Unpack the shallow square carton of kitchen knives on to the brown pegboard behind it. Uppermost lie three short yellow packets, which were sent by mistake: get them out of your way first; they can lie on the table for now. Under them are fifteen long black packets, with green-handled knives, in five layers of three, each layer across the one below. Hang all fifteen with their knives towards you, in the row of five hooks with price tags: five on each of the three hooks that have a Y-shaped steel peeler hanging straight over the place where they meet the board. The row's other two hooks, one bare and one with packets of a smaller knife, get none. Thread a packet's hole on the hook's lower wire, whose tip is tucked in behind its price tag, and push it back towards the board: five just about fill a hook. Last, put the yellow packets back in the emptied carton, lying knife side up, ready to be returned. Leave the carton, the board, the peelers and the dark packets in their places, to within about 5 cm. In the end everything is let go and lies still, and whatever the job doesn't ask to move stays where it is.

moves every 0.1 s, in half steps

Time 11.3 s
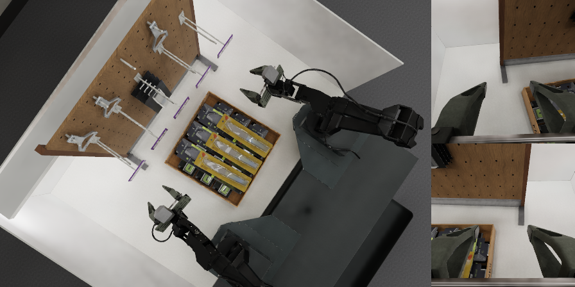C587 R527792320425556534453490412069 L449793219438556555565498576069

R503500508500502500500 L514520514501502494474
R507502514500506500500 L530540531503504491474
R514500524498510501500 L544552541504506488486
R515498531498514501500 L548554543504506488500
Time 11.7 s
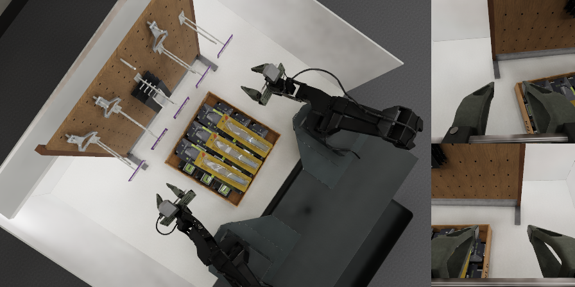C587 R529792323426556537450491414069 L455800224443559557567494574043

R519498536498516501500 L547554538502504489500
R525498541500518500500 L549552535499500488500
R528496546501520502500 L553552532497498488500
R530496549499520503500 L554552531496496486500
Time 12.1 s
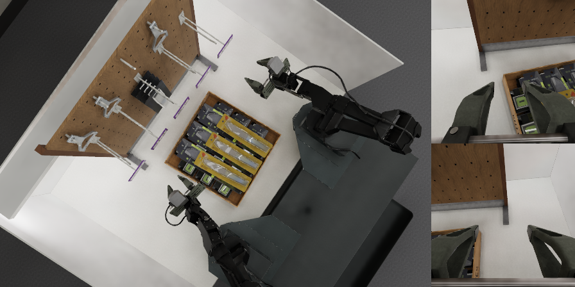C587 R533792330431557545441491420069 L464809230448563558569491571043

R521496532499514503500 L538538521499492488500
R526496536499516503500 L538534518496492491500
R533496543499520503500 L545536521492492491500
R543496553499526503500 L560540530491492489500
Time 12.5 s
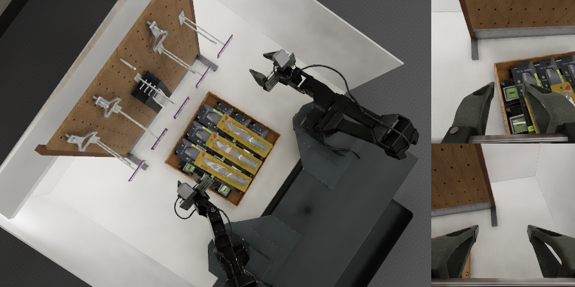C587 R539792337436557552432491427069 L472816234450568553566491574043

R529496536499518503500 L542524523496494493500
R531496532501516502500 L541514526494494494500
R538496540501520502500 L547512531491492494500
R549494549501524502500 L568516541488492493500
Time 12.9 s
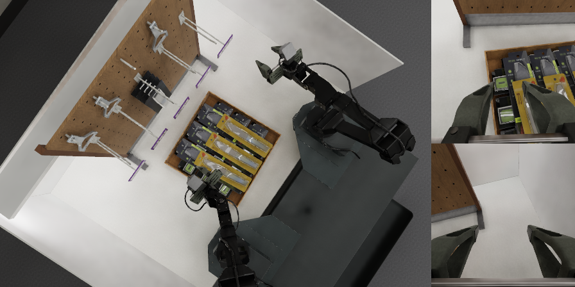C587 R545792344443557559424491435069 L481821238451574547563493577043

R534494533499518503500 L546508530494492494500
R530494528499516503500 L548506526494492494500
R533494528501516502500 L554504527493492493500
R543492536502522503500 L573506538490494492500
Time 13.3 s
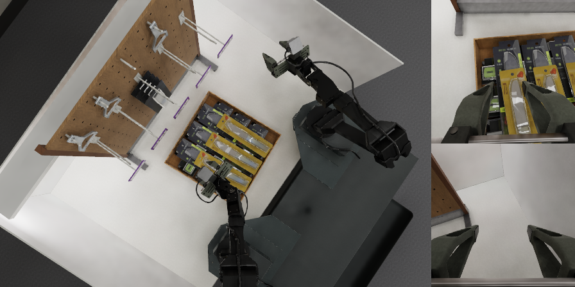C587 R552793350450557565418491444069 L491824242452578540560496580043

R531494525502516503500 L552500528496496493500
R525492520502512503500 L552500523494494492500
R525496517501510502500 L560500525493492490500
R532496522499514503500 L578504530491494489500
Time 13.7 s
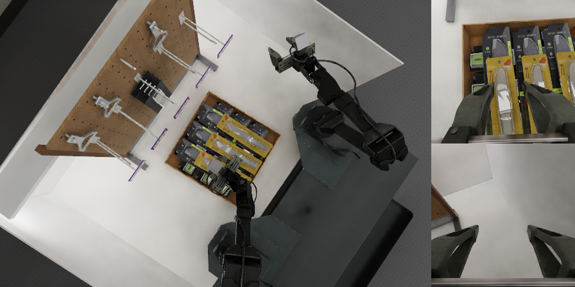C587 R557792354455557569414492450069 L501825246454583533557498582043

R522496515499510503500 L556498523494498492500
R514496510499508503500 L555502519494496492500
R509496506 L558504519495494489500
R509496506501506502500 L569504521492496488500
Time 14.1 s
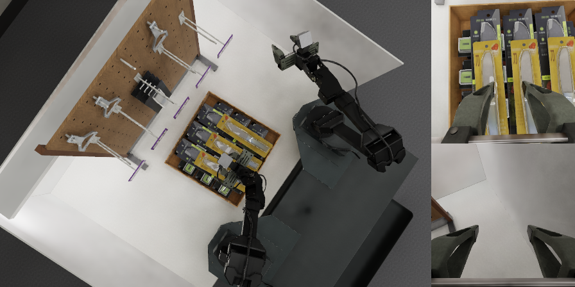C587 R560792356458557571412491454069 L512827248458587527555501584043

R509496506 L558500519494498492500
R505496504 L543504515497498492500
R501494502 L535508513498498494500
R500494500 L529508512499498496500
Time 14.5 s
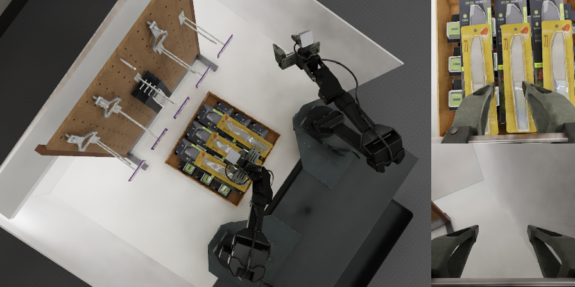C587 R561792356459557571411491455069 L520830249461589522554502584043

R500494500 L524506511499498496500
R498494501 L519502511
L518500512
L517500511502498496500
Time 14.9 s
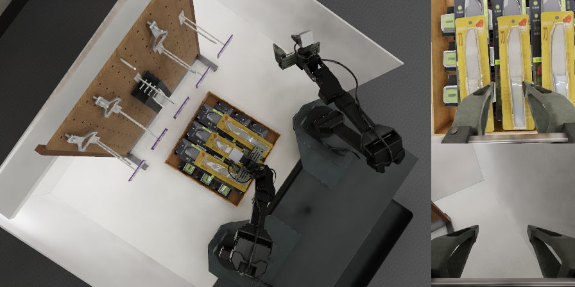C587 R561792356459557571411491456069 L522833249462590521553503584043

L519500511
L517500511502498496500
L513496513
L507492510
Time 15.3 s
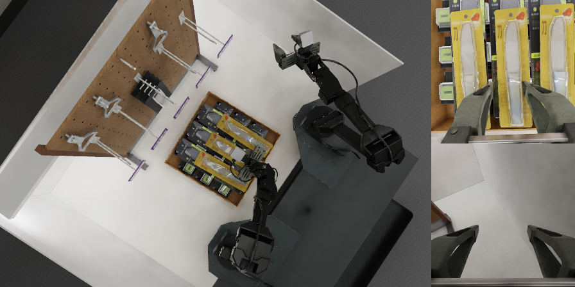C587 R561792356459557571411491456069 L525834249463591519553504584043

L505490511
L504490509
L504490509
L504488509
L503492508
L502492506
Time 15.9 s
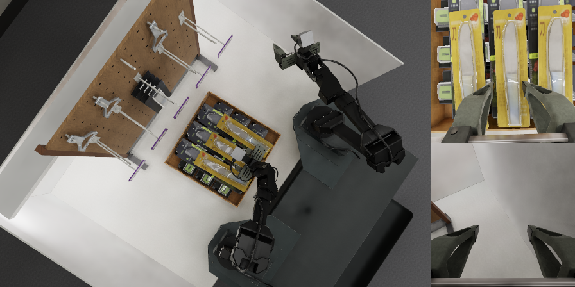C587 R561792356459556571411491456069 L525834250463591520553503585043

L501492504
L501492504
L501494502
hold
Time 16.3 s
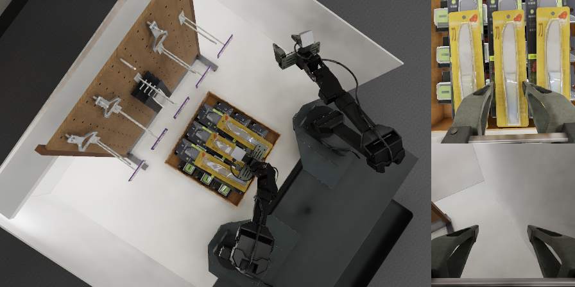C587 R561792356458556571411491456069 L525833251463591521553502585043

hold
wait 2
L502516503506500498500
L504530507512498497500
L503542501511500498500
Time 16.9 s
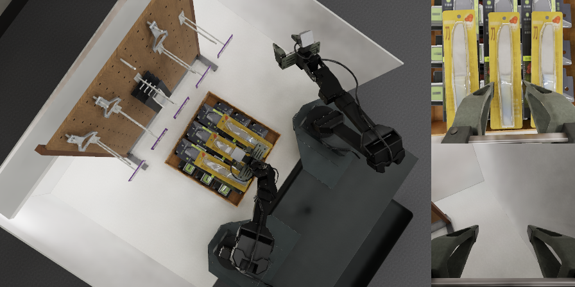C587 R561792356458556572411491456069 L526834253465590527551495586043

L501552494504502499500
L499548491
L496542491498502501500
L497532488
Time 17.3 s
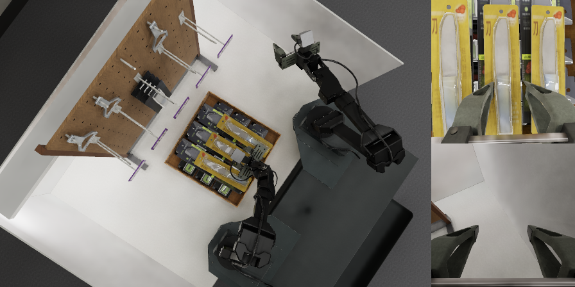C587 R561792356458556572411491456069 L527839254466589531551490585043

L496522486
L496518486492502503500
L495518484492500503500
L493516486495500503500
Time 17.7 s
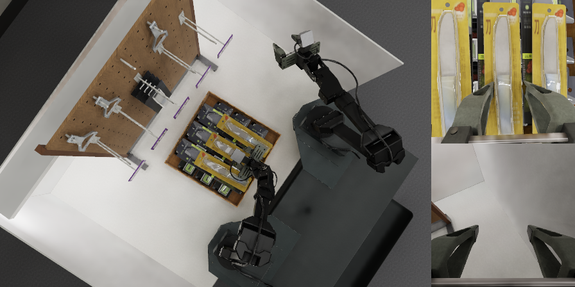C587 R561792356458556572411491456069 L527840254466589530551491585043

L496516486495502503500
L496512491
L497508492
L499504496497500499460
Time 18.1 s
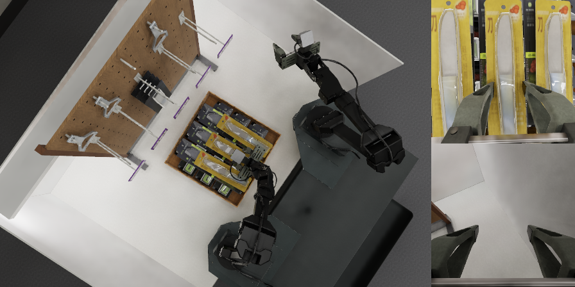C587 R561792356458556572411491456069 L526841253465589529552492585036

L499502498500500500460
L499502498500500500471
L499502498500500500472
L499500498498500501472
